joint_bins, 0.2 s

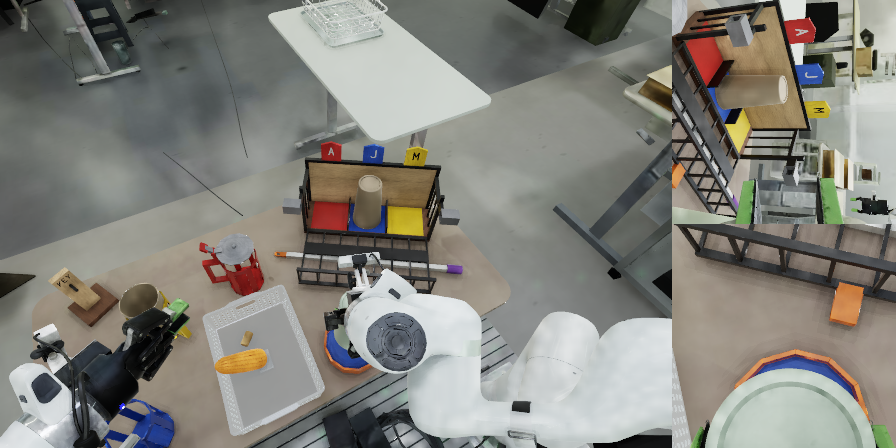R joints 32 -40 24 -150 -15 124 76, 287 -131 209, 49 -14 -86, -27 -96 0, 69. L joints -21 -64 -9 -163 -82 152 -3, 349 164 379, 60 -75 -29, 10 -29 95, 30. Camera 21 49 943, 53 -27 -80, -45 -89 0

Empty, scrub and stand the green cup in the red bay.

128 124 123 149 130 105 117 89 128 128 128 128 128 128 128 92
